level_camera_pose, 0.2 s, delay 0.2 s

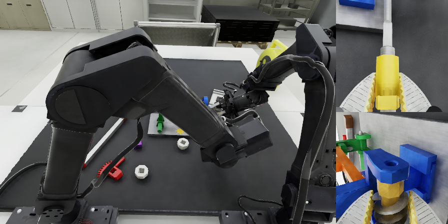R 183 447 516, -86 50 1, 50 87 -1, 27. L 171 446 364, 19 69 70, 97 -25 -2, 18. Camera 522, 2 65 76, 100 -4 0
R546612379414550501550587499027 L543611341519569570597475498018

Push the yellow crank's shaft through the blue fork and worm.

R546612379414550501550587499000 L543612341521570569597474497000
